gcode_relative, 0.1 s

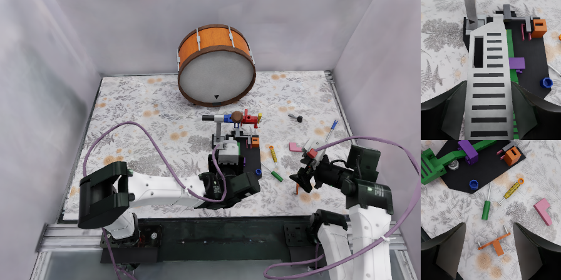R 176 -240 159, 60 61 -52, 76 -63 13, 60. L 212 -16 120, 91 -7 -42, -6 -100 4, 54. Camera -126 23 853, 51 2 -86, 0 -100 -2

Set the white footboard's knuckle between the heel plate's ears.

T1 G91 G1 X0.0 Y0.0 Z0.0 A0.0 B0.0 C0.0 S60.5
T2 G91 G1 X5.7 Y-5.4 Z-4.8 A0.1 B-0.3 C-0.2 S13.6
